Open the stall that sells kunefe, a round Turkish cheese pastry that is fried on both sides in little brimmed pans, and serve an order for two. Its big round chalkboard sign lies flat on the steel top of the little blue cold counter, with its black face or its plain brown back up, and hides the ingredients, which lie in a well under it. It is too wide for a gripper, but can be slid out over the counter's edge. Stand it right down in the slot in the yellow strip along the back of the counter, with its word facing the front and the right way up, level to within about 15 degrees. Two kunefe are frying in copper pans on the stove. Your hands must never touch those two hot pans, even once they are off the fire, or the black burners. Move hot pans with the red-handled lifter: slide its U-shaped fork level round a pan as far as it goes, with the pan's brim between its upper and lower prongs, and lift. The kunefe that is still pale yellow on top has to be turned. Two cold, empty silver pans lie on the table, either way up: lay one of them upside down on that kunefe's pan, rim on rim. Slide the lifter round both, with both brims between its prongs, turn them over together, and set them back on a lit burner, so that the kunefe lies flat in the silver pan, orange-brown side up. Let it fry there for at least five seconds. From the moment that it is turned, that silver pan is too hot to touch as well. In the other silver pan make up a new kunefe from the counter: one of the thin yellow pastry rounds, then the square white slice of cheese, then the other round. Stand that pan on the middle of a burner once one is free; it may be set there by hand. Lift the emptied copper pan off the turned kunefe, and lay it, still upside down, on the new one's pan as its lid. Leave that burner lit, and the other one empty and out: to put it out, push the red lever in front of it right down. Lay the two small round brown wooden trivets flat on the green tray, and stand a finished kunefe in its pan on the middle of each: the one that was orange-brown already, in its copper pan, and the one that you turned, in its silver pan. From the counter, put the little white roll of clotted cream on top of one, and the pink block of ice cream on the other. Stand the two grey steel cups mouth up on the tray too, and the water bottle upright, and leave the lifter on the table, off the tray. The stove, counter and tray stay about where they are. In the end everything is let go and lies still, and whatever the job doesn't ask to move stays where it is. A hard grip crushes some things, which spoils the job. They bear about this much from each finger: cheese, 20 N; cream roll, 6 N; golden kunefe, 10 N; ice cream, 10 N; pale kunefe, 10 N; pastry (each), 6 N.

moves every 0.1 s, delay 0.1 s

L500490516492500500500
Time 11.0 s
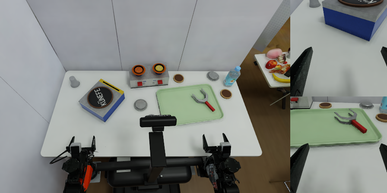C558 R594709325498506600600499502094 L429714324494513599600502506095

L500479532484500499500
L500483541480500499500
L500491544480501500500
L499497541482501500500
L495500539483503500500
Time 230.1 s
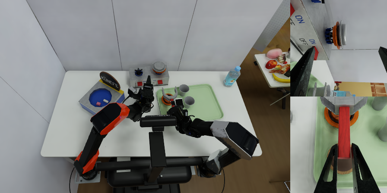C558 R548712366487557581598497517016 L512700402507513599512401512088

R513487529503490502490
R512487530502490501490
R509488530501488501490
R510487530502491502490
R504493525502494501490
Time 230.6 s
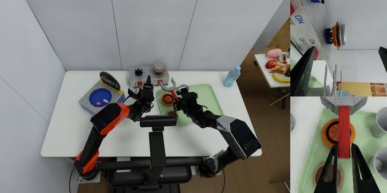C558 R553707379469555578593498538016 L512700402507513599512401512088

R500495522501496501490
R497496519501497501490
R499497511
R497498508
R495498508
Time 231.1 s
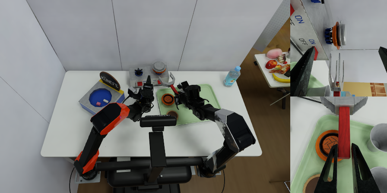C558 R553707386466555577591499541016 L512700402507513599512401512088

R495497509
R495499508
R495498508
R496498507
R496498506
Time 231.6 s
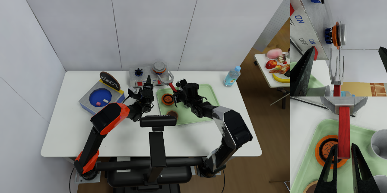C558 R551707390466555577591499541016 L512700402507513599512401512088

R497498504
R497498503
R498498502
R498498502
R498498501
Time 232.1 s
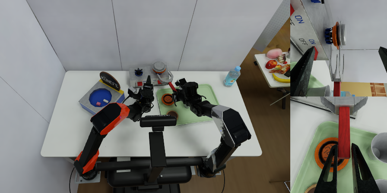C558 R551707391466555577591499541016 L512700402507513599512401512088

R498498501
R498497501
R498497501
R499498500
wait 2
R498499502
R498500504
R497500506
R498501506
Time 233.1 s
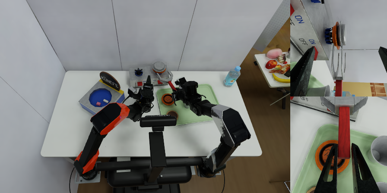C558 R550706392466554577591499541016 L512700402507513599512401512088

R498501507499500501490
R497502506
R498501506
R499501505
R499501504500500501490
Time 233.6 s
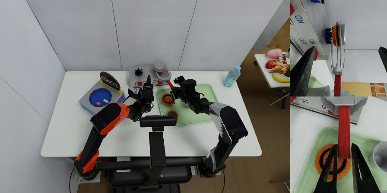C558 R548707395465554576591499542016 L512700402507513599512401512088

R500501503
R501501502
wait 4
R500500503
R500500504
R500500503
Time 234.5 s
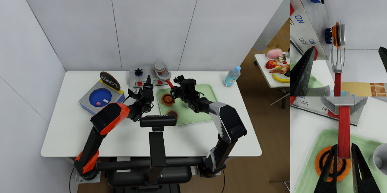C558 R548706396464553577591500542016 L512700402507513599512401512088

hold
hold
hold
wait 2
R499499502
R499499504
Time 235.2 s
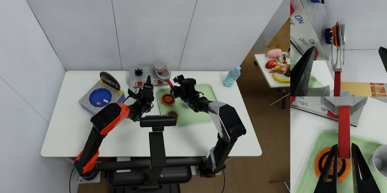C558 R548707397464554576591500542016 L512700402507513599512401512088

R499500503
hold
hold
hold
hold
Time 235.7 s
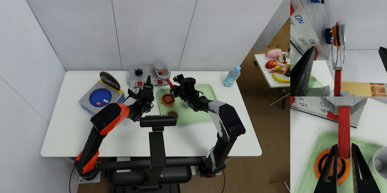C558 R548707397464554576591500542016 L512700402507513599512401512088

hold
R499500502
R499500504
R499499503
hold
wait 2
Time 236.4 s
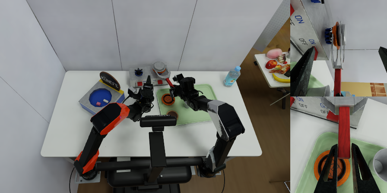C558 R548707398464554576591500542016 L512700402507513599512401512088

hold
R499500502
R499500504
R498500505
R498500505
R498500505
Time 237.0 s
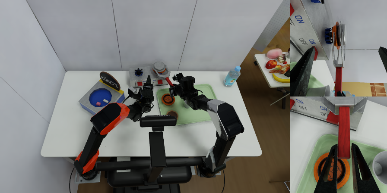C558 R547707400464554577591500542016 L512700402507513599512401512088

R497500505
R497500506
R497500507
R496500508
R496500508
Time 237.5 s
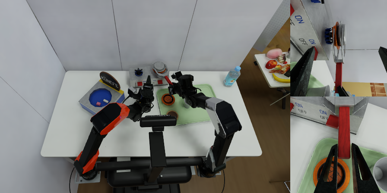C558 R546706403464554577591500542016 L512700402507513599512401512088

R496500508
R496500508
R496500508
R496500508
R496500508
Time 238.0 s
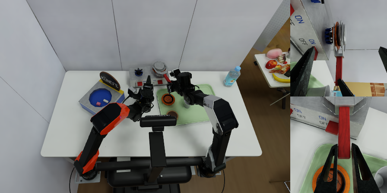C558 R544706407464554576591500542016 L512700402507513599512401512088

R496500508
R496501508
R496501508
R497498505
R498493502
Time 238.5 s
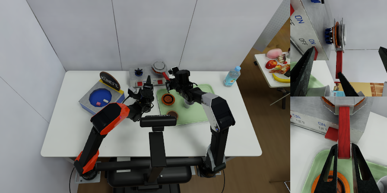C558 R542706410464554576591500542016 L512700402507513599512401512088

R499490500
R499488500
R499484500
R499480500
R499482501
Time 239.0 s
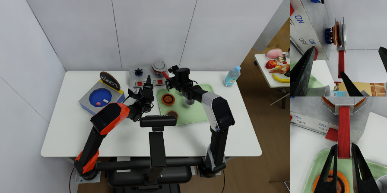C558 R542704410465557575591501542016 L512700402507513599512401512088

R498485502504500501490
R498489501503500501490
R499491501
R499491501503500501490
R499491501503500501490
R499492501
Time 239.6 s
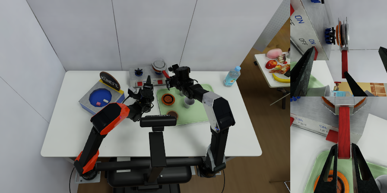C558 R542702410465555576591500542016 L512700402507513599512401512088

R500495500
R500497500
hold
hold
hold
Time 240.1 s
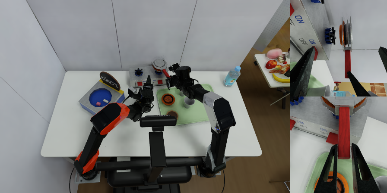C558 R542700410465554576591500542016 L512700402507513599512401512088

hold
R492490501505503504490 L498486504504507499495
R485480501510506509490 L495472509509513497495
R480478499510504514490 L487463513512514496495
R483483498506502516490 L485461514513513495495
R487489499501502517490 L487462512512514495495
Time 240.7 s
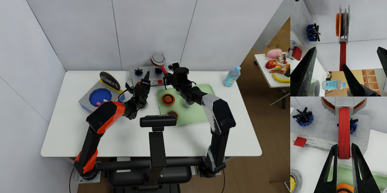C558 R536692411462538585593512536016 L511688406528498596508400496082

R488491499499501518490 L488464512512514496495
R487490499497500518490 L491469513510510497495
R487490499496500518490 L494474515508508497495
R487489500495500518490 L501483514505505499495
R486489500496500519490 L502494515501501500495
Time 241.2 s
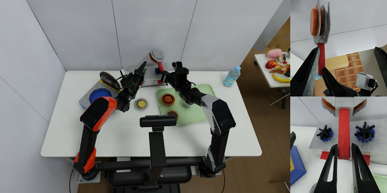C558 R532687411454530584584544530016 L508673412544481588500402479073

R486491500496500519490 L505501511499500500495
R486493500496499518490 L504503508499500501495
R486494500496499518490 L502503504500500501495
R487494501497500518490 L500503502500500500495
R487495500497500518490 L500503502500500500495
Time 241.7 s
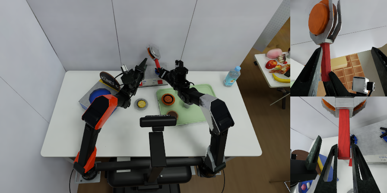C558 R526681411447518583564572525016 L510673415544482588500402480065

R486497500497499518490 L499503502499500501495
R486498500497499518490 L499502501499500501495
R486498500498500518490 L499500501500500500495
R486498500498500518490 L500500500500500500495
R487499500498500518490 L500500500500500500495
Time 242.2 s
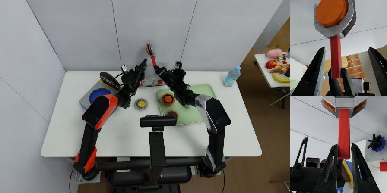C558 R520677411444503583536591522016 L509674415544482588501402480057

R491502500499500510490 L500500500500500500495
R492503500499500509490 L500500500500500500495
R492501501499500511490 L500500500500500500495
R491500500499499511490 L500500500500500500495
R491502500499499511490 L500500500500500500495
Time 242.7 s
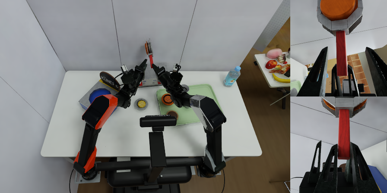C558 R517675411445492583516597520016 L509674415544482588501402480049

R491502500499500511490 L500500500500500500495
R491502501500500511490
R493504500500500507490
R496505500
R498504500
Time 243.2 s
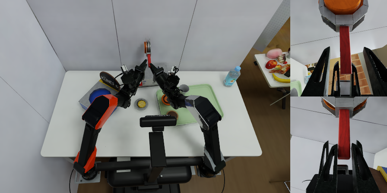C558 R514674411447484583501598520016 L509674415544482588501402480044

R499503500
R499503500
R499503500
R499502500
hold
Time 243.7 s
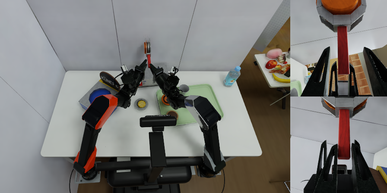C558 R514675411447484583501598520016 L509673415544482588501402480044

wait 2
L503499508
L505499514
L506501516
L505504514500500500500
L504504509
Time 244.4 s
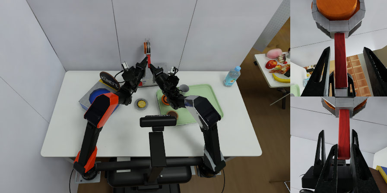C558 R514675411447484583501598520016 L511672420544481588500402479044

L503504508
L504503507
L504502508
L503503508
L503503507
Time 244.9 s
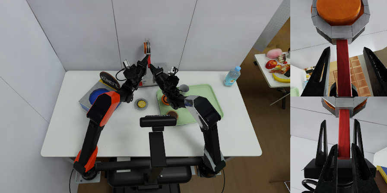C558 R514675411447484583501598520016 L512672423544480588500402478044

L502503506
L502503504499500500460
L501503502499500500460
L501503501499500500470
L501501500500500500485
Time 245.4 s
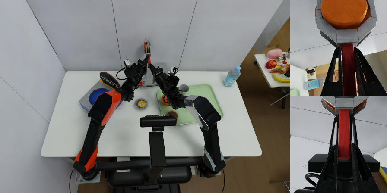C558 R514675411447484583501598520016 L513673425544482588500402480016

L501501500500500500485
L501501500500500500485
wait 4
R500500500500500500522
R500500500500500500522
R500500500500500500518
R499503501 L499497499
R499503501 L499496499
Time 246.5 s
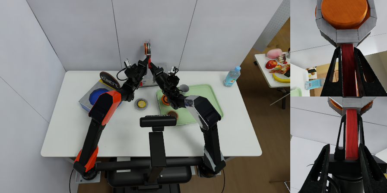C558 R514674411448483583501598520037 L513675426544483588501402481016

R499503500 L499496499
R499503500 L499496499
R507506488 L499496499
R515510475 L499496499
R513508479 L499497499
R509515487495502498500 L499497499
R507524491493504497500 L500496499
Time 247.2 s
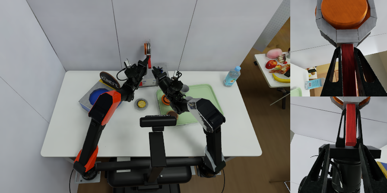C558 R518676404448483584500598520037 L513675425544483588501402481016

R503538496490506495540 L494501492501500507490
R499542503489508495540 L487506485501499515490
R498531504492505496539 L489504487500499511490
R496535505491505495520 L487502488500498511490
R499539507489507495508 L486506486501498517490
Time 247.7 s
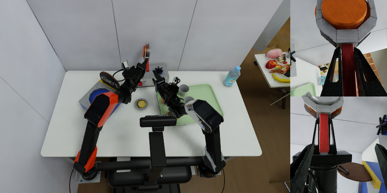C558 R519689404457497590508599507088 L510677420545490589518404480016

R497531505492504496500 L489505490500498512490
R497533506491505495500 L488503491501498511490
R499537507490507494500 L488506489501498516490
R497529504492505496500 L490507491500498512490
R498518502496502497500 L489504492501498512490
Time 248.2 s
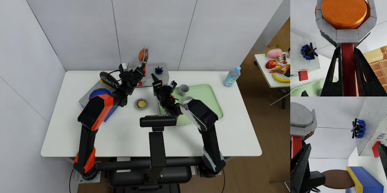C558 R518703406465512593514599492089 L505681415545501590541411481016

R500507500 L488507491502498516490
R501504500 L487510490501497519490
R502504500 L487509491501497519490
R502504500 L489508492501497519490
R501503500 L490509493502497520490
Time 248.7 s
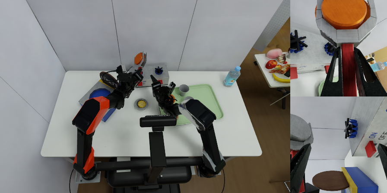C558 R517704407466513593515599492089 L499685411539513591568430481016

R501502500 L492510495502498520490
L494511495501499519490
L495511497501498519490
L495511499502497519490
L497510500502498519490
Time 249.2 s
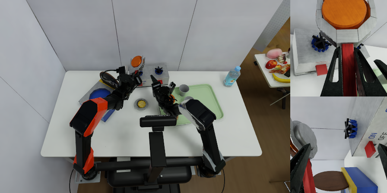C558 R517704407466513593515599492089 L495690409529522593589458482016

L498511502501498520490
L499513504498499520490
L501514505496499519490
L501514508494499518490
L503514510492500517490
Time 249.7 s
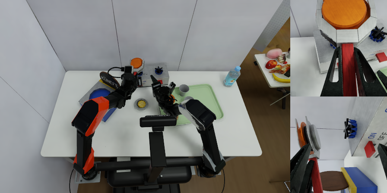C558 R517704407466513593515599492089 L493694411518533593598490485016

L503516512492501512490
L504516512493501507490
L503516510494501504490
L501513508496501503490
L499511507498500502490
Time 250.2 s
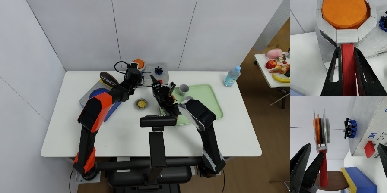C558 R517704407466513593515599492089 L495699415515544589599500483016

L500511505
L500512505
L500511505498500501490
L499511504
L499510504
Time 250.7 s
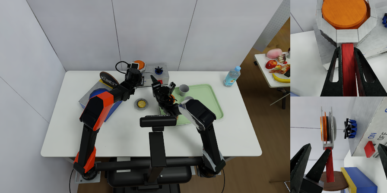C558 R517704407466513593515599492089 L495702416515545588599501483016

L500507503
L500505502
L499504502
L499503502
L499503502
L500502501
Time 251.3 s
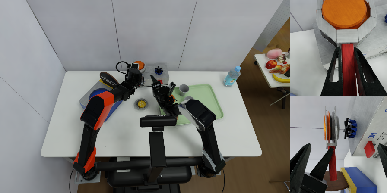C558 R517704407466513593515599492089 L495704417514546588599501483016

hold
hold
hold
L500503500
L501506500499500500490
L501509499498500501490
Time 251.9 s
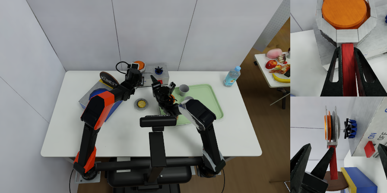C558 R517704407466513593515599492089 L495704417514546588599501483016

L501510499497500501490
L500509498497500501490
L501507498
L501506499498500501490
L501507499
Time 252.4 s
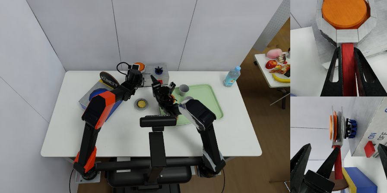C558 R517704407466513593515599492089 L495707417514548586599502483016

L501506498
L501505498
L501504497
L500503495
L499503494
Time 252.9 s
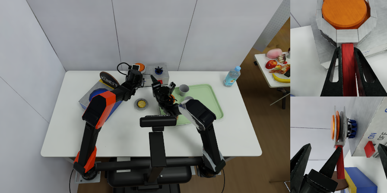C558 R517704407466513593515599492089 L495708417514549586599502483016

L499502495
L500502496
L501502497
L501502497
L501502497
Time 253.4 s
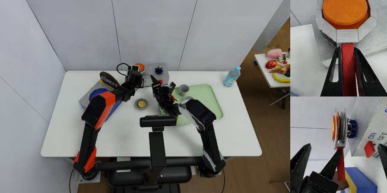C558 R517704407466513593515599492089 L494708416514549586599502483016

L501502497
L501502497
L501501498
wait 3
L500501496
L499501493
L499501492
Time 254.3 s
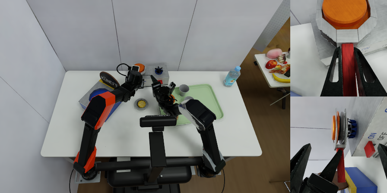C558 R517704407466513593515599492089 L495709415514549586599502483016

L498500492
L499500495
L499500496
L498500495
L498499495
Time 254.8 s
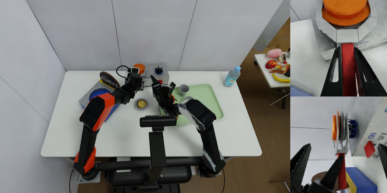C558 R517704407466513593515599492089 L494709412514549586598502483016

L498499496
L499500497
L499500498
hold
hold
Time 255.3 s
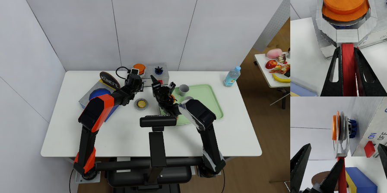C558 R517704407466513593515599492089 L494709410514549586598502483016

hold
hold
R499504494502496494500 L498500498
R499507488505492487500 L498501495
R499509485506490484500 L498500493
R499507484506490484500 L499499492
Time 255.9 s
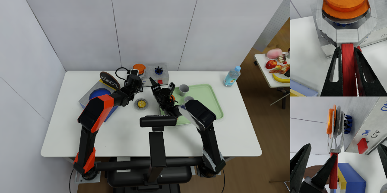C558 R517707403460514590531595499089 L493709409514549586599502483016

R499506484506490485487 L499499491
R499506484506490485487 L498499490
R500506484506491485492 L498500489
R500507484506491484500 L498499490
R499506484506490484500 L498499489
